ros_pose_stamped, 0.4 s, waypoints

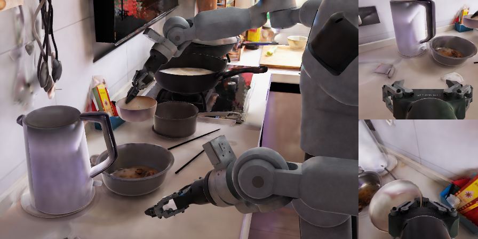R 672 -91 133, 31 64 -70, 81 -57 -17, 6. L 303 335 110, 79 -22 -56, -27 -96 0, 102. Camera -86 1026 655, 41 -82 -40, -89 -45 1
right_pose: {position: {x: 0.6716, y: -0.0913, z: 0.1329}, orientation: {x: -0.833, y: -0.396, z: -0.300, w: 0.244}}
right_gripper: {position: 0.0065}
left_pose: {position: {x: 0.3032, y: 0.3352, z: 0.1101}, orientation: {x: 0.876, y: -0.120, z: 0.462, w: 0.065}}
left_gripper: {position: 0.1018}

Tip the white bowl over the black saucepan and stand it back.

right_pose: {position: {x: 0.6723, y: -0.1809, z: 0.2079}, orientation: {x: -0.839, y: -0.381, z: -0.306, w: 0.238}}
right_gripper: {position: 0.0000}
